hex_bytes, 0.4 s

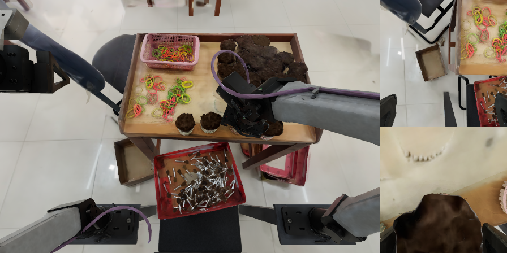R 166 536 231, 10 97 23, 92 0 -39, 70. L -296 280 217, 2 89 45, 100 -2 0, 90. Camera 578, 0 92 38, 100 0 0

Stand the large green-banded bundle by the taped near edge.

91080B56B8028087D2386800800800800800800000
